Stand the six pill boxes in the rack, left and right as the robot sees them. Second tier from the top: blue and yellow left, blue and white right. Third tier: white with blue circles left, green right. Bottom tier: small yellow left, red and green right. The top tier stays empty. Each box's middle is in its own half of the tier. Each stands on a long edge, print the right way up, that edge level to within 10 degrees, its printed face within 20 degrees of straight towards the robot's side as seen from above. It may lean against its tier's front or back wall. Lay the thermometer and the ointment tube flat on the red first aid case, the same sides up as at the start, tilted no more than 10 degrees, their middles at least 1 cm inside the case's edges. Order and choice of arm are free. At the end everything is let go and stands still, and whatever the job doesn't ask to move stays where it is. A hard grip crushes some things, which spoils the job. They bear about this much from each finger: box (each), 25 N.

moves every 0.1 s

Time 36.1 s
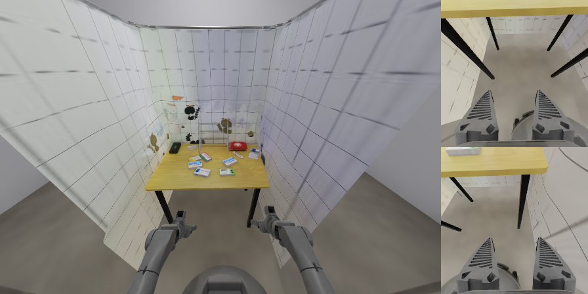C534 R566710355501584554600501497119e551609233 L445714351498587550600502499120e434608236 E500533

R494492496501496500473 L500493504498507501460 E500498
R489484492501492500473 L500485507496515503460
R488482488501491500490 L495480511495518505460
R489482488501491500500 L492480512495517505461
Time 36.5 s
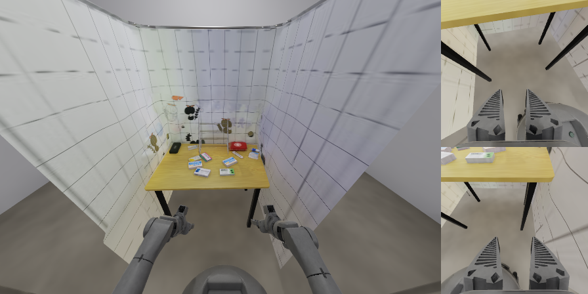C534 R561703354495583556600501507091e555608229 L447709353506590544598504479054e425606243 E500533

R488483487501490500500 L491479513495517505472
R488483487501490500500 L491479513495517505495
R488483487500491500500 L490479514496517505500
R487482487500491500500 L491479514496517505500
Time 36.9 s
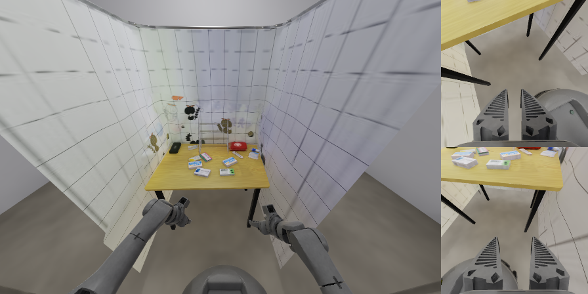C534 R556695350487582556598501520091e561608223 L447702357511593535589507454036e412599257 E500533

R487482487501490500500 L492478514495517505500
R486482487501490501500 L491478514495517504500
R486482487501491501500 L490477516496517504500
R486482487501491500500 L491477517496517505500
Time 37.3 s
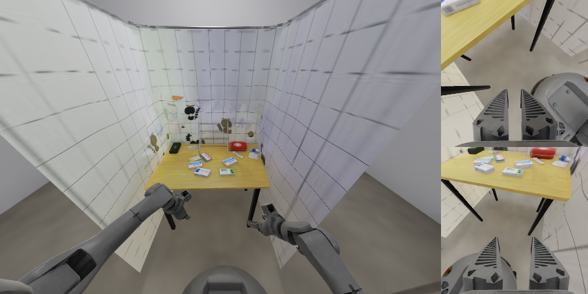C534 R551687347480580556594501533091e569606219 L446696359513596523573506432036e403587273 E500533

R485483486500490500500 L493476519497517504500
R486483487500490501500 L492474521497516504500
R486482488501490501500 L492475521497517504500
R487482488501490500500 L493473523498517504500
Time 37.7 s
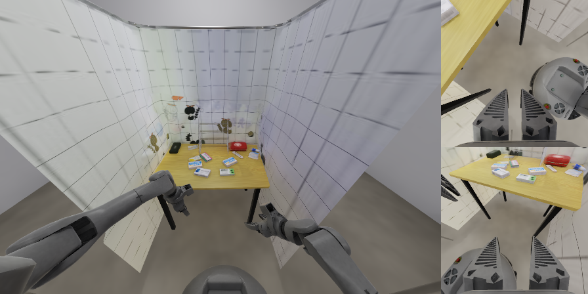C534 R545680343472579554590501544091e575605217 L446690362514598513556503417036e400576286 E500533

R487481488501491500500 L493473522498517504500
R486482487501491500500 L495474521497517503500
R486482487501490500500 L495475521497517503500
R486482487501490501500 L496475520497517504500
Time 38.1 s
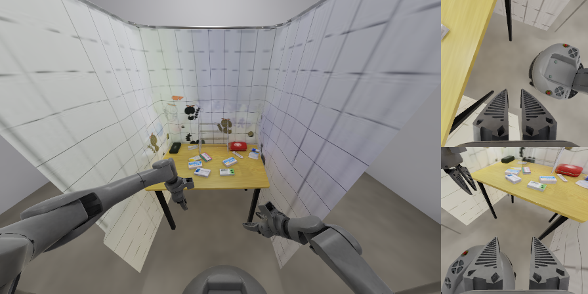C534 R539671339464578551582500557091e583602216 L445681368510599502531499405036e402564299 E500533

R486482488501491501500 L499475518496518504500e511469529
R487481489501491500500 L501475518496518503500e513467529
R487480489501490500500 L500472522497517502500
R488481489501490500500 L501473520497517502500
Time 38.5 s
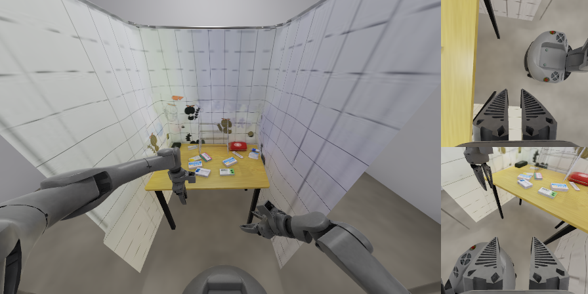C534 R533663335457577547573500568091e589600217 L444673373505600493507493400036e408554309 E500533

R493489495501494500500 L501484513499511502500
R498496499 L502493507500504501500e505490506
R499498501 Le501493503
R499498501 L501496504
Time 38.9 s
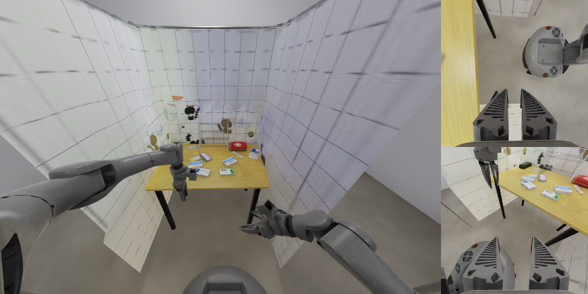C534 R532662334455577546571499570091e592599217 L444671374502600491500491400036e411551312 E500533

R499498500 L501498502
hold
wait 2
L504498500500500499500e499499500
L514495501500501498500e502496502
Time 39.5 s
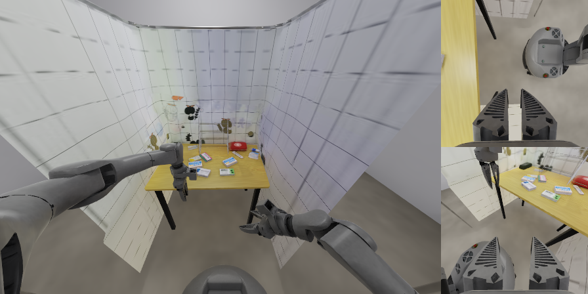C534 R532661334455577546571499570091e592599217 L446670375503600491500491400036e411550312 E500533

L527490502500503496500e506491506
L541484503500505495500e510486510
L550477504501507494500e514481513
L557472501500508494500e517475515
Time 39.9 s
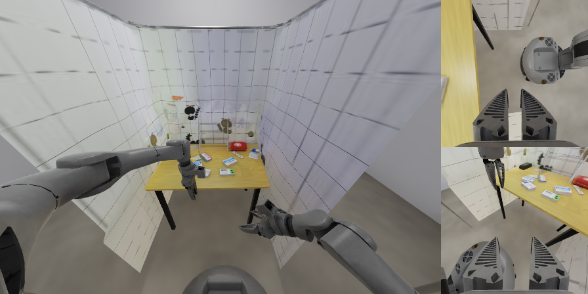C534 R532661334455577546571499570091e592599217 L463665373510599489491490401036e415544316 E500533

L558467498499508494500e520471516
L559464494499508495500e522466515
L554463489499508496500e524462513
L546462485498507498500e525458511
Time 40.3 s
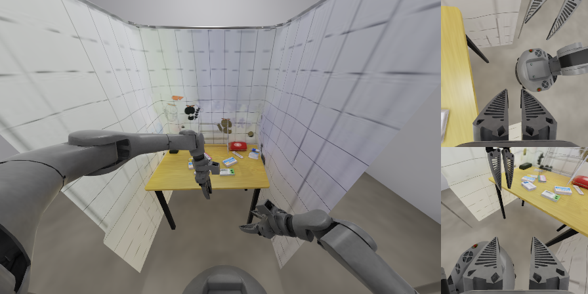C534 R532661334455577546571499570091e592599217 L486653365516597482480486403036e425531322 E500533

L536463484498506500500e526455508
L526464482498504502500e527452505
L515466481498502504500e527450500
L504467483498500506500e527450496
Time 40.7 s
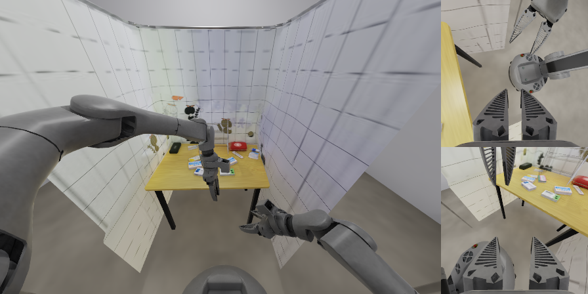C534 R532661334455577546571499570091e592599217 L494641354513596475476478405036e435514323 E500533

L494469487499498507500e526451492
L485470491500496508500e524452489
L479470494501493509500e522455486
L475471498502491509500e521458484
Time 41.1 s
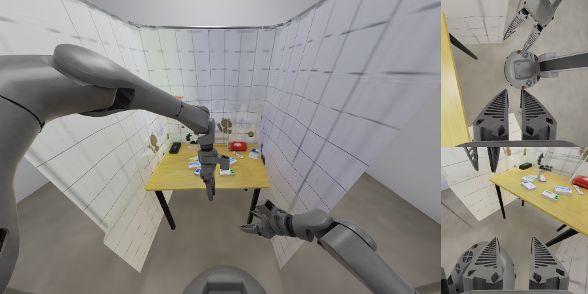C534 R532661334455577546571499570091e592599217 L488631348505596473487473404036e444496319 E500533

L471473501502490509500e519462482
L471473504503490508500e517466482
L472475505504490508500e515470482
L475477506504491507500e513475483
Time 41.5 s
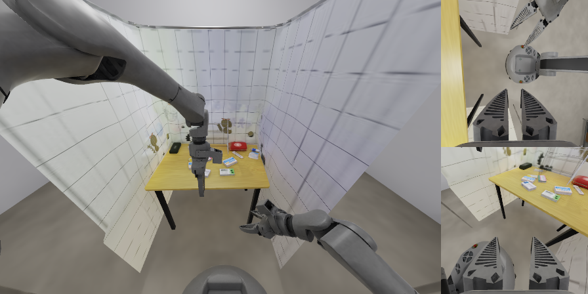C534 R532661334455577546571499570091e592599217 L478623348499597475503475403036e450485313 E500533

L479480505503492505500e510480486
L484485504503494504500e507486489
L490491503502496503500e504491493
L494496501e502496497
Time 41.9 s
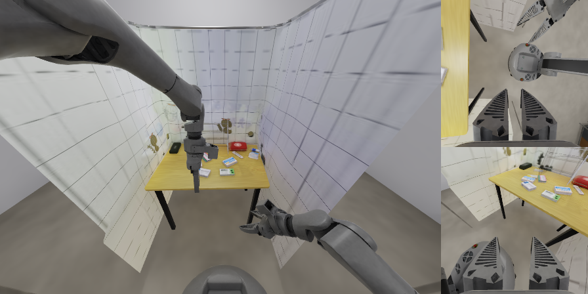C534 R532661334455577546571499570091e592599217 L472618350497598478512479403036e453479309 E500533

L496498500
L497499500
L497499500
L497499500
L497499500
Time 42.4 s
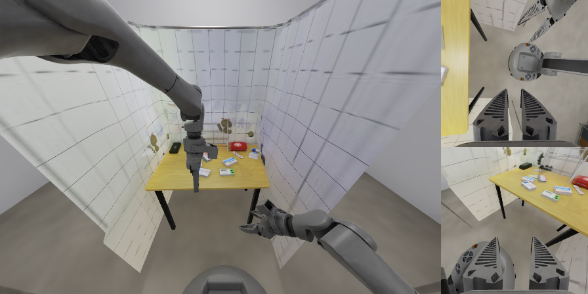C534 R532661334455577546571499570091e592599217 L471617350496598478513479403036e453479309 E500533

L498499500
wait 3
B505502501
B509503501
B514505500
B518506500
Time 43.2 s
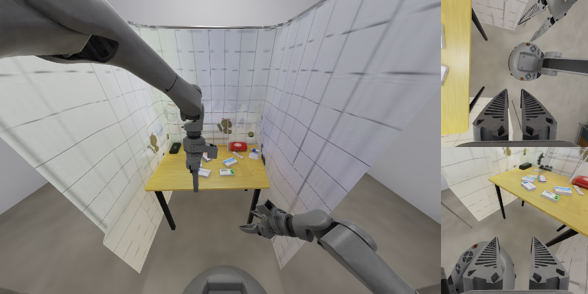C534 R532661334455577546571499570091e592599218 L471617350496598478514479403036e453479309 E500533

B520507500
B521507500
B521508500
B521508500
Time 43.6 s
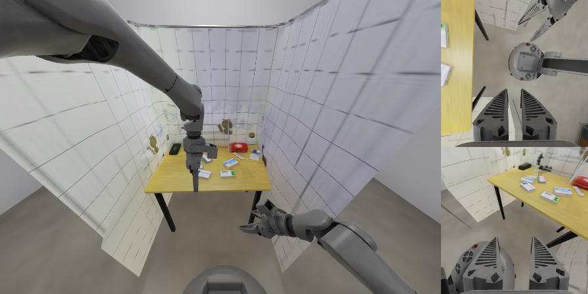C533 R533664333455577545570499571091e593602217 L471620349496598478515479403036e454481307 E500533

B521508500
B521508500
B521508500
B521508500
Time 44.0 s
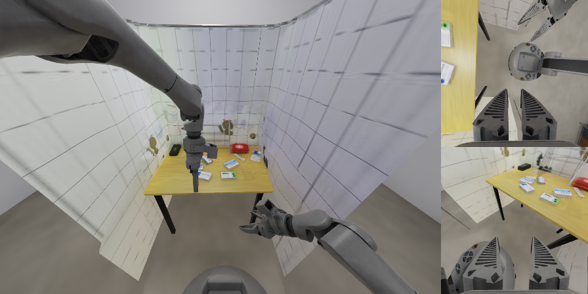C533 R533662332454577545569499572091e596600217 L471618346496598478516479404036e454479304 E500533

B521508500
B520508500
B520508500
B520507500
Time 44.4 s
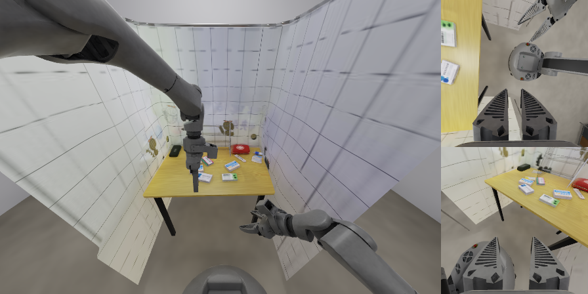C533 R531662331454577545569499572091e594600216 L470618345496598478516479404036e453480303 E500533

B521507500
B521507500
B521508500
B521508500
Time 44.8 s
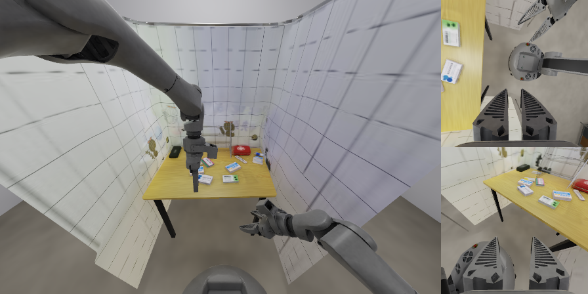C533 R533662333455577546571499570091e592600216 L472618349496598478513479403036e453479308 E500533

B521508500
B521508500
B520508500
B520508500
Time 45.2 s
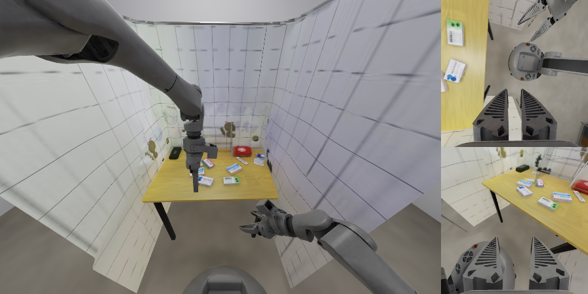C532 R534659336454577545569499572091e596597221 L473615351496598478516479403036e455476309 E500533

B520508500
B521508499
B521507500
B521507500
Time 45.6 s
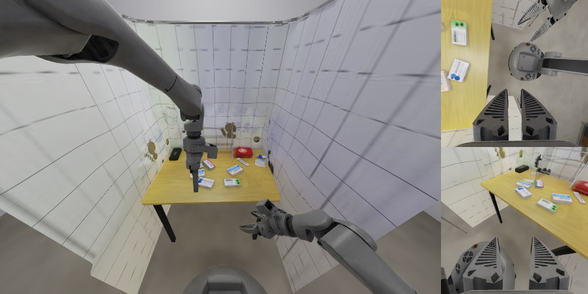C532 R531659329454577545570499572091e593597213 L470615344496598478515479403036e453477302 E500533

B521507500
B521508500
B521508500
B521508500
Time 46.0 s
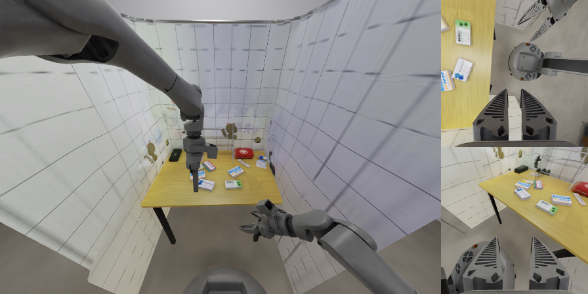C532 R535660335453577544568499573091e599598221 L474616349496598478517479404036e457478307 E500533

B521508500
B520508500
B520508500
B520508500
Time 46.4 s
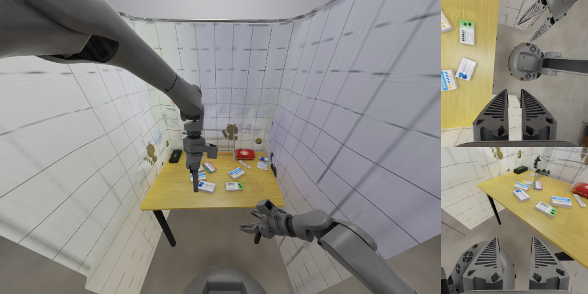C532 R533662333454577545569499572091e596600218 L472618347496598478516479404036e455479306 E500533

B521508500
B521508500
B521508500
B521507500
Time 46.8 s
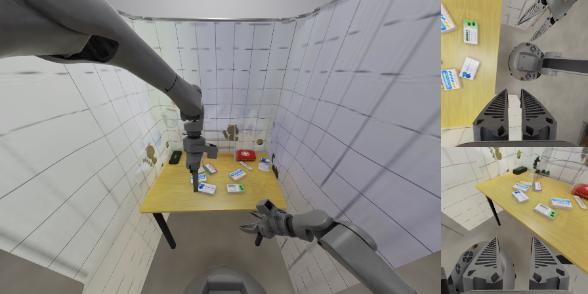C533 R530662331455577545570499571091e591600215 L469618347496598478514479403036e451480305 E500533

B521507500
B521507500
B520508500
B520508500
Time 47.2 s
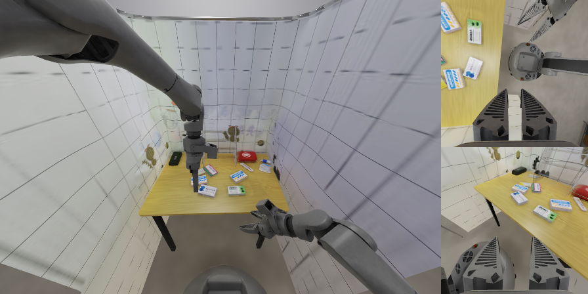C532 R534662332454577545569499573091e597600217 L472618346496598478516479404036e455479304 E500533

B520508500
B521508500
B521508499
B521508499
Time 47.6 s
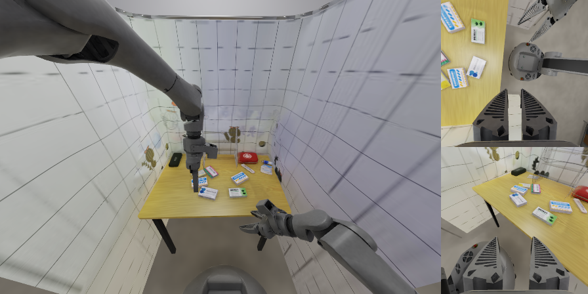C533 R532662333454577545570499571091e594600217 L471618348496598478515479403036e454480306 E500533

B521508500
B521508500
B521508500
B521507500
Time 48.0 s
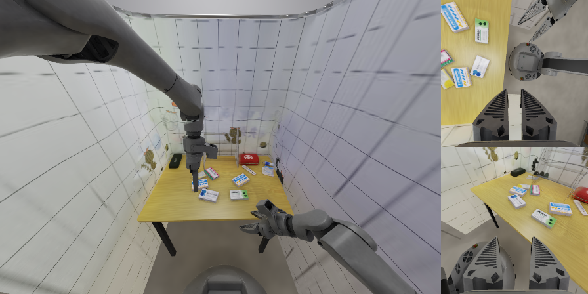C532 R528661334454577545570499572091e590599218 L467617348496598478515479403036e450478307 E500533

B521507500
B520507500
B520508500
B520508500
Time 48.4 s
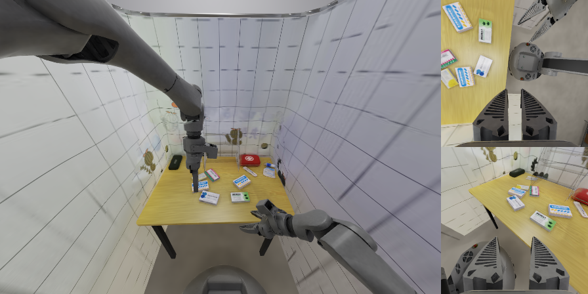C533 R533663332454577545570499571091e594601216 L472619347496598478515479403036e454480306 E500533

B520508500
B521508500
B521508500
B521508500
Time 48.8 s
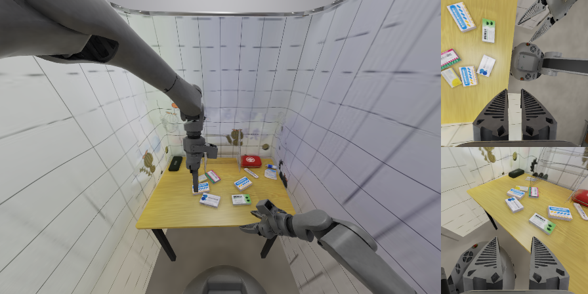C532 R533662332454577545570499571091e594600217 L472618348496598478515479403036e454479306 E500533

B521508500
B521508500
B521508500
B521508500
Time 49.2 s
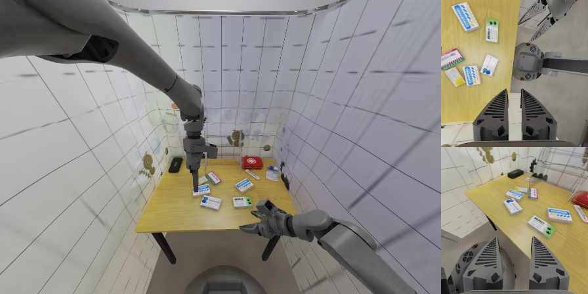C533 R531663331454577545570499572091e592601216 L470619346496598478515479403036e452480305 E500533

B521508500
B520507500
B520507500
B520507500
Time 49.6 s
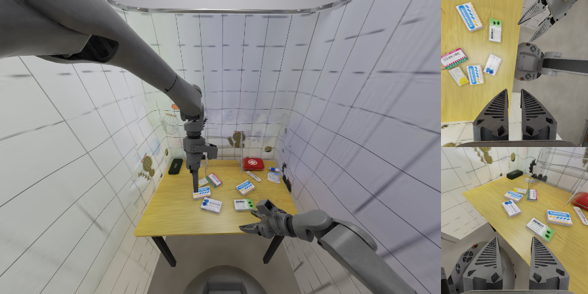C532 R531660331454577545569499572091e593598216 L469616346496598478516479403036e452478304 E500533

B521508500
B521508500
B521508500
B521508500
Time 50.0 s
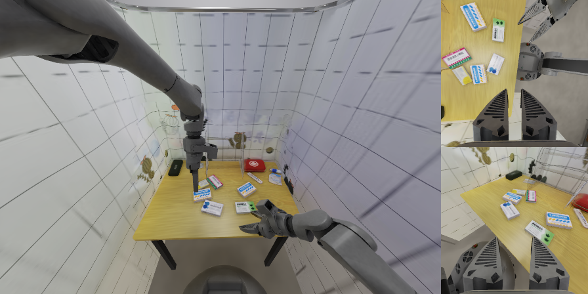C534 R532665331455577546571499571091e592603215 L471621346496598478514479403036e453483305 E500533

B521508500
B521508500
B521508500
B521508500
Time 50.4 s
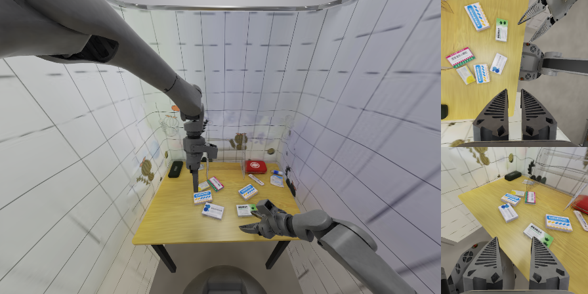C532 R532661334454577545570499572091e594598219 L471616349496598478516479403036e453478307 E500533

B520508500
B520508500
B520508500
B521507500
